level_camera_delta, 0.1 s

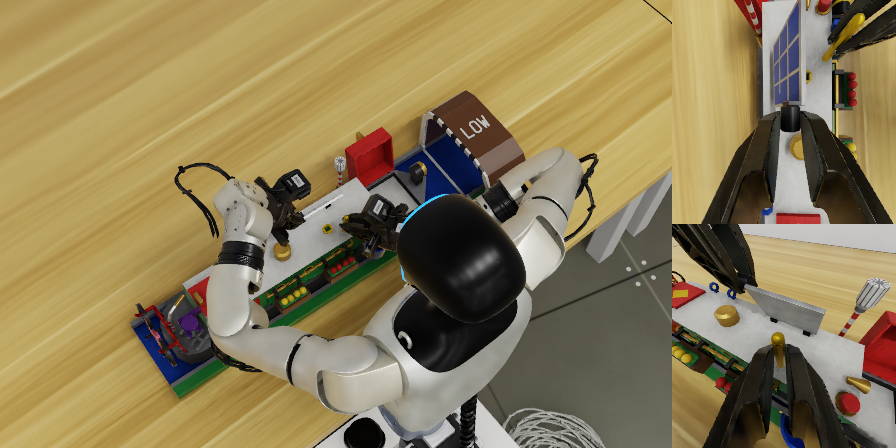R 18 1412 750, -82 42 39, 43 -2 91, 8. L -65 1391 749, 42 86 30, 58 1 -82, 14. Camera 1554, 0 88 47, 100 0 0

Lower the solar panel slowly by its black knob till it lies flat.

R528484481503492495492 L500500500500500500486
